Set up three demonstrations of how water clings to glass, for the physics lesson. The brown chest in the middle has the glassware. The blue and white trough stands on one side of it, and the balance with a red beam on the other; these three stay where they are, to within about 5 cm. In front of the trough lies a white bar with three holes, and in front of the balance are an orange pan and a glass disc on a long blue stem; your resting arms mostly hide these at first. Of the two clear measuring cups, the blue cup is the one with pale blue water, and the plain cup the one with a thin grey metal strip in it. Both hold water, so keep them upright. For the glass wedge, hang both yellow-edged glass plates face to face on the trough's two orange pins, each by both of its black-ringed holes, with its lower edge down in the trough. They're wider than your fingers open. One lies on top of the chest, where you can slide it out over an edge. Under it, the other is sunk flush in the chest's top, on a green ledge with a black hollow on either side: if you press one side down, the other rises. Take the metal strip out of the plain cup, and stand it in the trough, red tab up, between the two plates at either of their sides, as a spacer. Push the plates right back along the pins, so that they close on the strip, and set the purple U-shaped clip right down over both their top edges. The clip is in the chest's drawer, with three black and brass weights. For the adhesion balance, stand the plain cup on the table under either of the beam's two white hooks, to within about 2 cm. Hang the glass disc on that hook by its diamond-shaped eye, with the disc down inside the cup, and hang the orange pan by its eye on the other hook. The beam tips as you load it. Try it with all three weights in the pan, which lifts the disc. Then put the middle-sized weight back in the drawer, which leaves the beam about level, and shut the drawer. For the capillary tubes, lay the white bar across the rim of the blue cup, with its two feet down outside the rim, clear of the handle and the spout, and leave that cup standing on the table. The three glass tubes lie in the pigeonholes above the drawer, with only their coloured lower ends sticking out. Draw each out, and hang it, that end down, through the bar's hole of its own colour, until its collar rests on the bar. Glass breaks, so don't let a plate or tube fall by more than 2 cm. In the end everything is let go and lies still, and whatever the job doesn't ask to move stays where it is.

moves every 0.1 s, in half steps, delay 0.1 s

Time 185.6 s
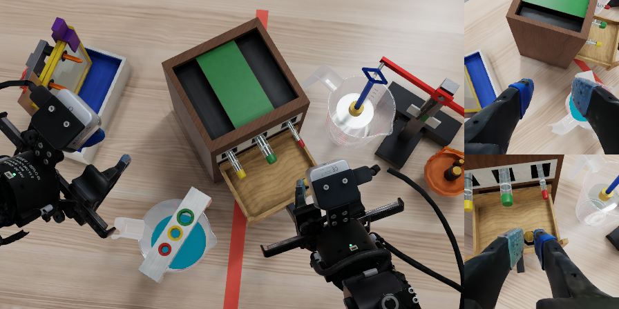C574 R523676290474560575594499534009e553642199 L470653293553567552570500429035e424638221

R480518517500490500493
R489510510
R493508509
R495512509
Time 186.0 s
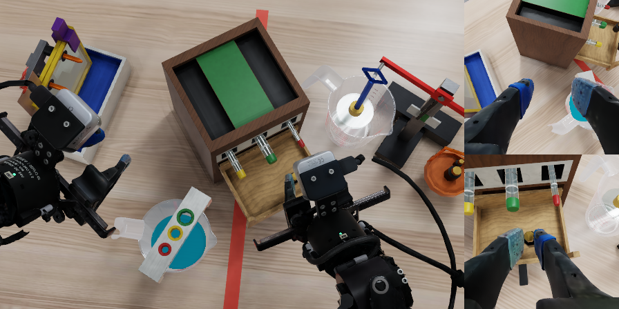C574 R520679292471560574593499538009e552643202 L470653293553567552570500429035e424638221

R495514509
R493512507
R493512507
R493512509
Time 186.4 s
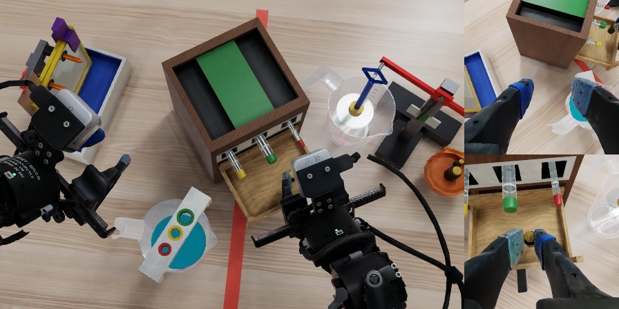C574 R519682294471561574593499537009e551644204 L470653293553567552570500429035e424638221

R495508507
R496502503
R498500502
hold
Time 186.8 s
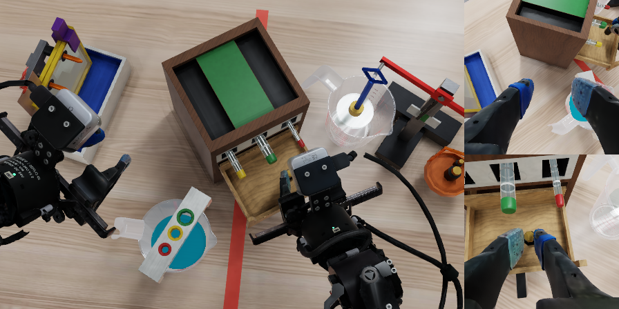C574 R519683294470560574593499538009e550644205 L470653293553567552570500429035e424638221

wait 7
R498506500
R496512503
R496516503
R498516502
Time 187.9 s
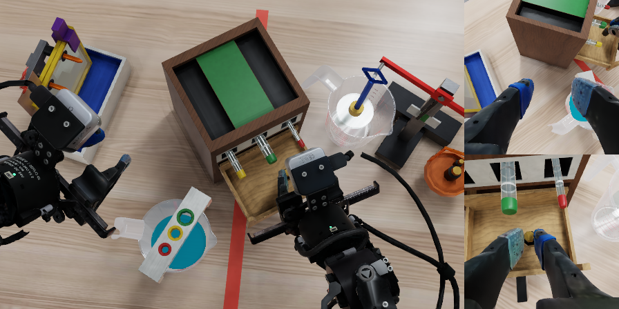C574 R518685295470560574592499538009e550644205 L470653293553567552570500429035e424638221

R498510500
R498510500
R498512502
R500510500
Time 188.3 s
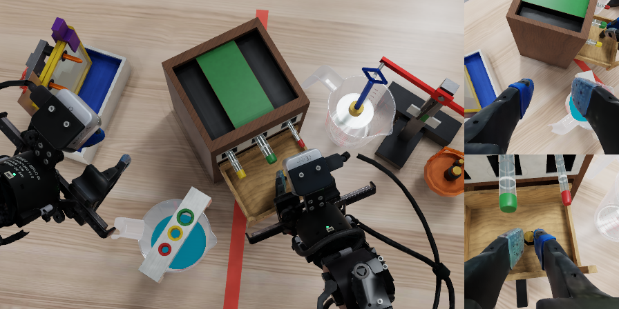C574 R518687295470560574592499538009e549644206 L470653293553567552570500429035e424638221

hold
hold
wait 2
R500500500500500500514
R500500500500500500508
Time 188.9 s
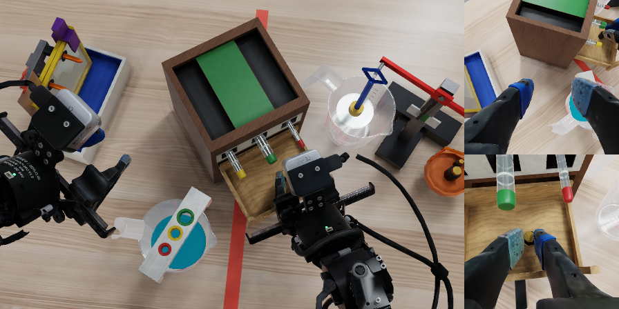C574 R518687295470560574593499538010e549644206 L470653293553567552570500429035e424638221

R500500500500500500505
hold
hold
hold
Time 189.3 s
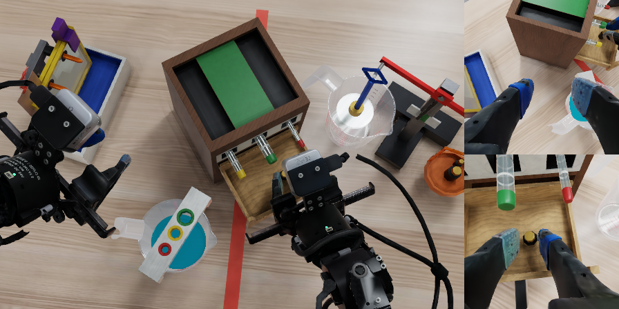C574 R518687295470560574593499538017e550644205 L470653293553567552570500429035e424638221

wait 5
R504480487
R510458472502498502500
R522466453513494504500
R532492435517492506500
R529510432511492507500
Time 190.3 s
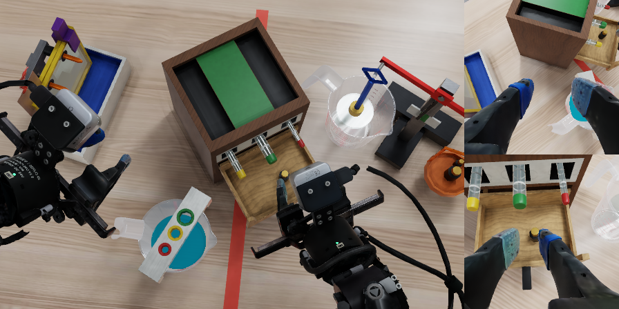C574 R521682285464553577590499543017e554641197 L470653293553567552570500429035e424638221

R527516442511494507500
R522516457513496506500
R521524461508496503500
R518524467
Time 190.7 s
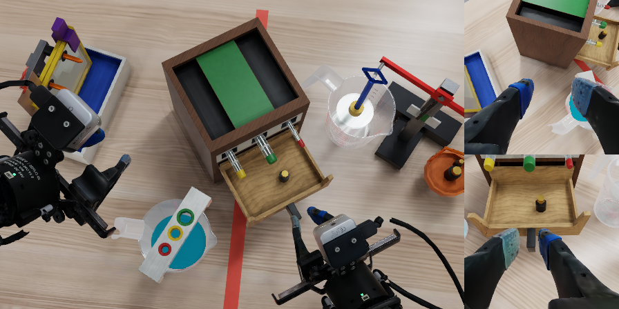C574 R523684278459544580589499546017e557638190 L470653293553567552570500429035e424638221

R512522484
R507522495500500500500
R506522497
R502518500
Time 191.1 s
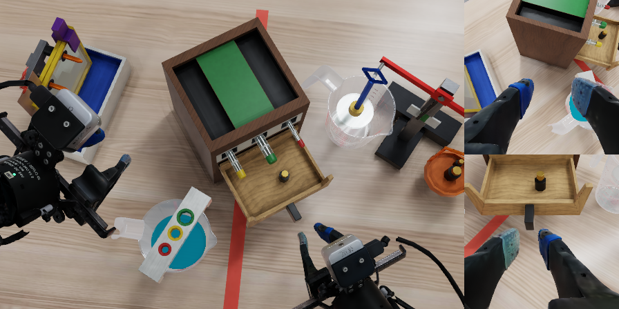C574 R525688276459544580589499546017e557637189 L470653293553567552570500429035e424638221

R500516500
R500516500
R500516502
R500512502
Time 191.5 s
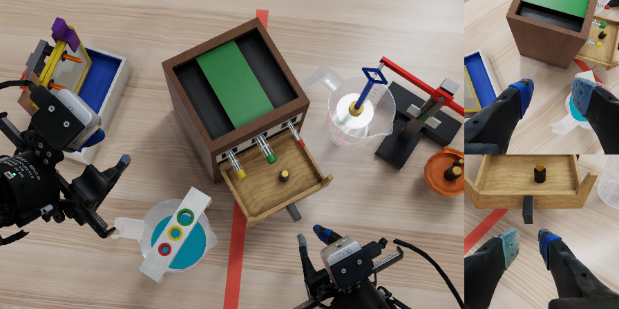C574 R525691276459544580589499547017e556638191 L470653293553567552570500429035e424638221

R502504500
hold
hold
hold
R497502506500500500484
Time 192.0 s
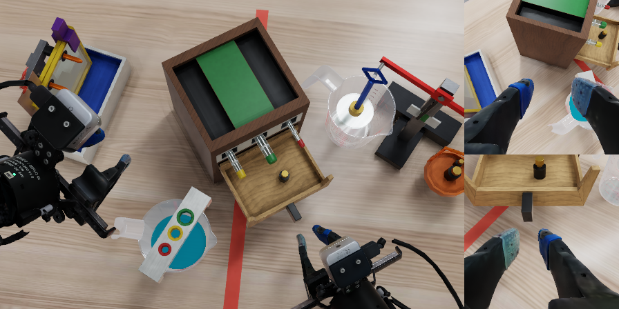C574 R525692276459544580589499546017e556639191 L470653293553567552570500429035e424638221

R492502513500500500484
R488504518500500500495
R488506518
R489506520
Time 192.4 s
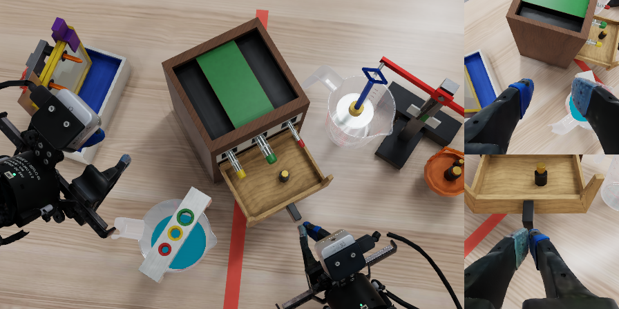C574 R523692279458544580588499547000e555640194 L470653293553567552570500429035e424638221

R487502524
R482500535
R477500541
R476498546
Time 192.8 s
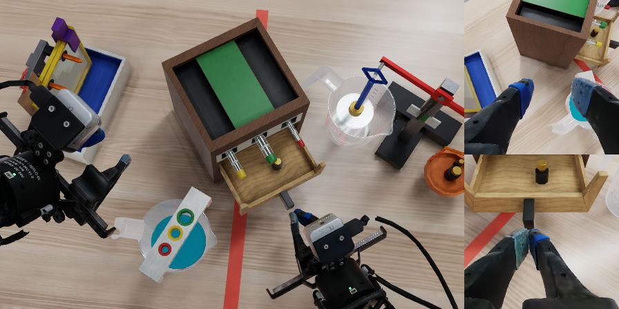C574 R520693285458544580588499547000e552642198 L470653293553567552570500429035e424638221

R479498541
R486498528
R489500524
R491500521
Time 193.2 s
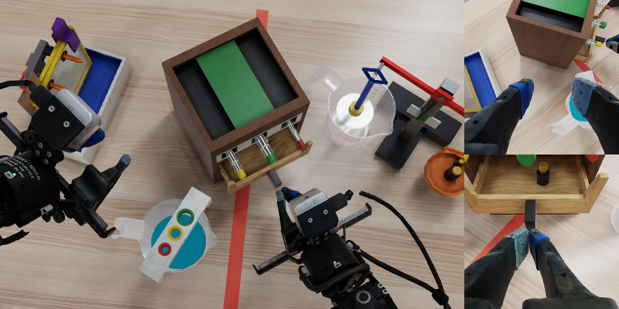C574 R517693291458544580588499547000e549644203 L470653293553567552570500429035e424638221

R491500521
R492498517
R494498517
R494500515
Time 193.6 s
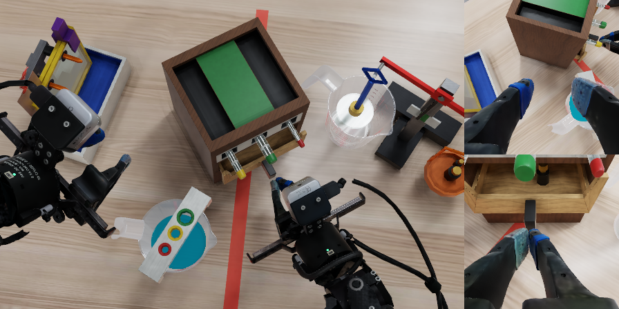C574 R515692294458544580588499547000e548645206 L470653293553567552570500429035e424638221

R492500517
R494500515
R495500509
hold
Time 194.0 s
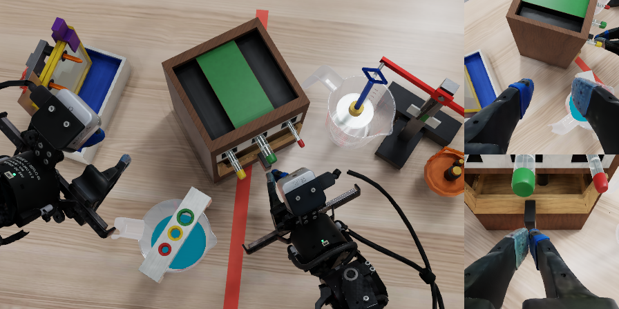C574 R514692296458544580588499547000e547645208 L470653293553567552570500429035e424638221

hold
hold
R512484482498500498532
R523468461498500498532
R521428473496500497524
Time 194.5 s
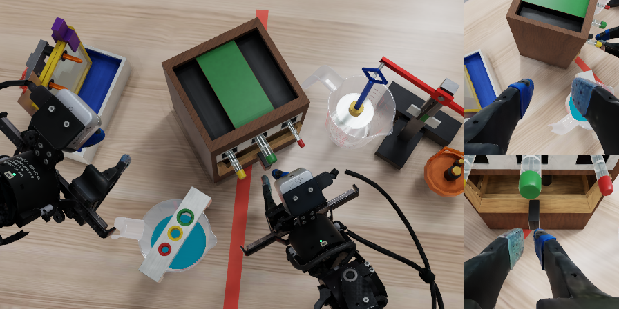C574 R514689293458545579588499548027e548645206 L470653293553567552570500429035e424638221

R513402494489502493505
R504414512
R501462506
R508504497
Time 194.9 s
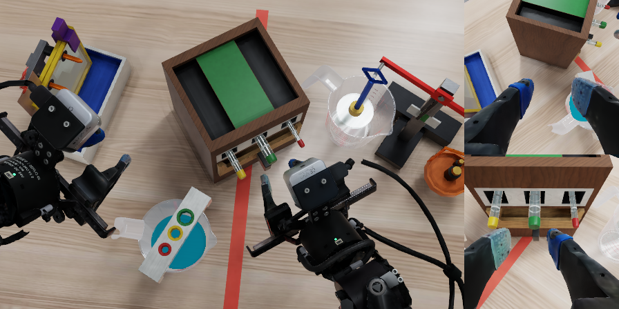C574 R515676293459548577588499548032e552643201 L470653293553567552570500429035e424638221

R508504497
R508504497
R508504497
R506502499
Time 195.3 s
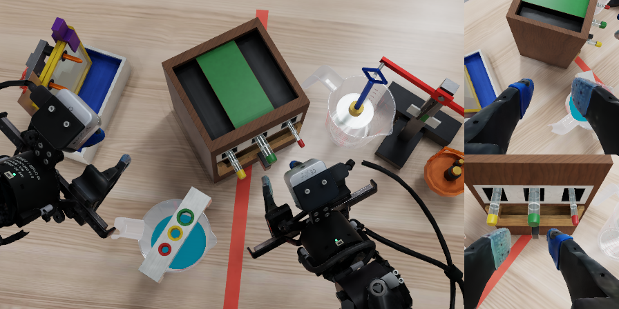C574 R515676292459549577588499547032e552643201 L470653293553567552570500429035e424638221

R504500499
hold
hold
hold
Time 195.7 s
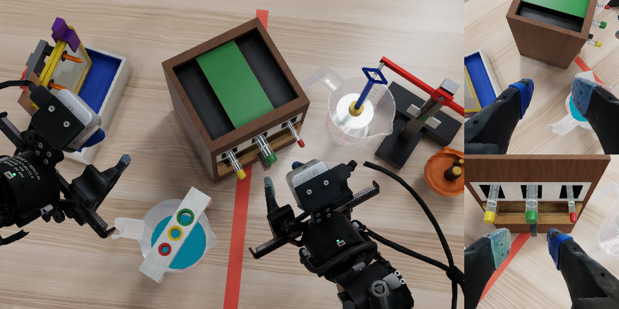C574 R516677292460549577588499547032e552643202 L470653293553567552570500429035e424638221

hold
R496504513
R491510523
R486510528
R481506525
R485504520
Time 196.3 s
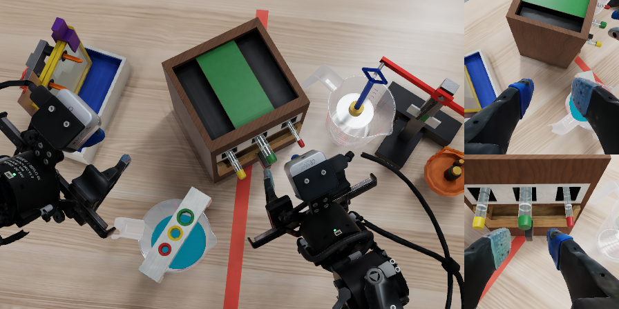C574 R515679296461550577589499546032e551644205 L470653293553567552570500429035e424638221

R489502512
R487502510
R485502512
R484500516
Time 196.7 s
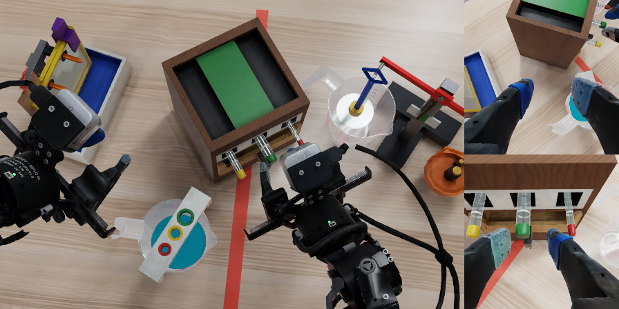C574 R514680299461550577589499546032e549644207 L470653293553567552570500429035e424638221

R486500516
R488500514
R489498508
R492496503
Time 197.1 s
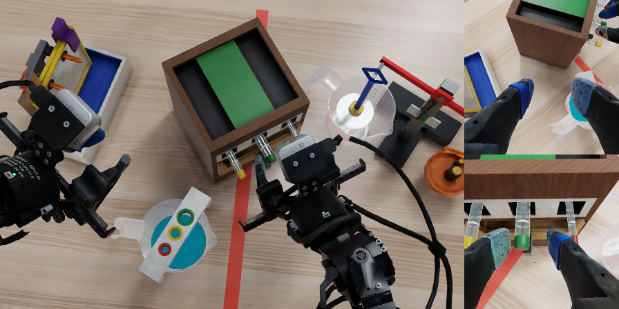C574 R513680301461550577589499546032e548645209 L470653293553567552570500429035e424638221

R492496501
R492498501
R492498501
R494496503
hold
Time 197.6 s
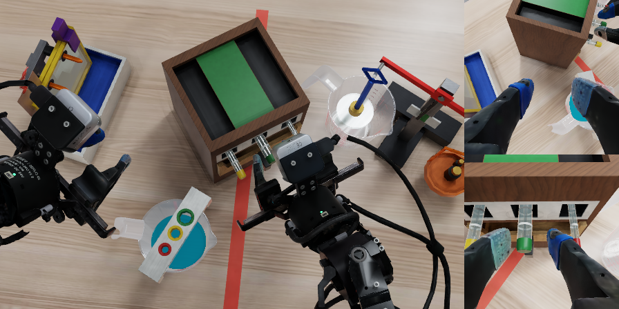C574 R513680301460550577589499546032e548645209 L470653293553567552570500429035e424638221

hold
hold
R500502500500498500468
R500502500500498500468
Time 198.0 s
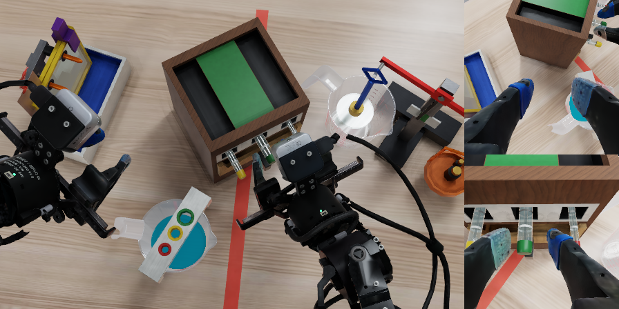C574 R512680301460550577589499546019e548645210 L470653293553567552570500429035e424638221

R500500500500500500482
R500500500500500500488
R500500498500500500488
R500500500500500500488
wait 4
R505500489 L529490494495500493500
R508498481 L557478488488500483500
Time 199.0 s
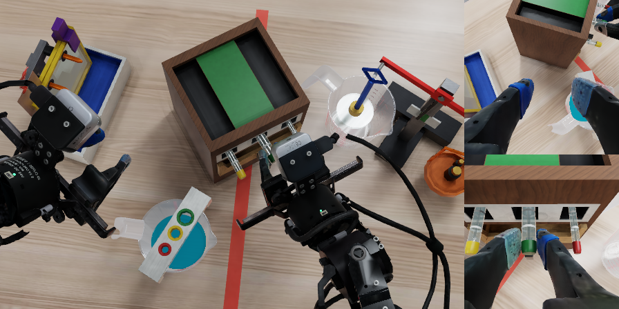C574 R512680301460550577588499547013e548645209 L471652293553567552571498430035e425638222

R509498477 L575470484485504478500
R508498487 L545480492492502487500
R513498478 L547480492492502487500e501498524
R520498467 L559476488485502482500e504498532
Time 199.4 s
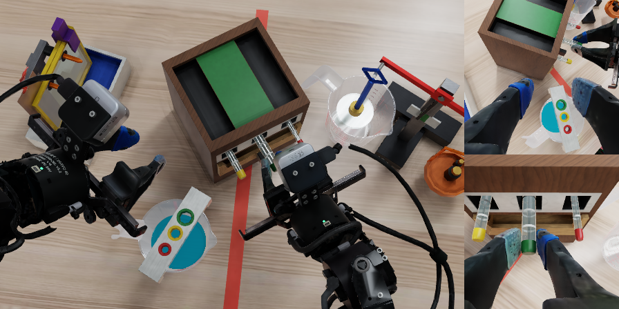C574 R514680297460550577588499547013e550644206 L483648291562564546569483430035e428640226

R523498461 L571470485485504480500
R515498476 L545480492492502487500
R518496469 L549480487492504485500
R526496454 L559478488485502482500e516500528
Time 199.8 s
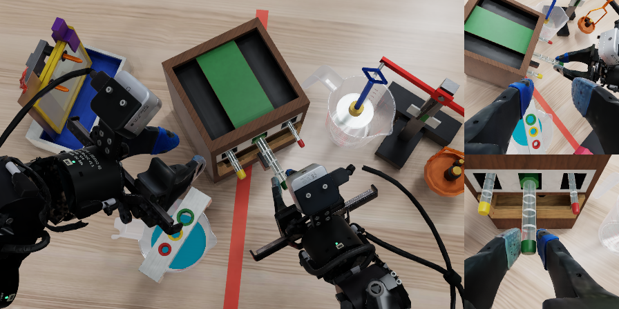C574 R518680289460550577588499547013e553642198 L495643288571559539565468431035e432641232

R533498445 L573472484483502478500e521500534
R520496467 L543484492492500487500
R522494465 L545482490492502487500
R528494450 L559476488485502482500
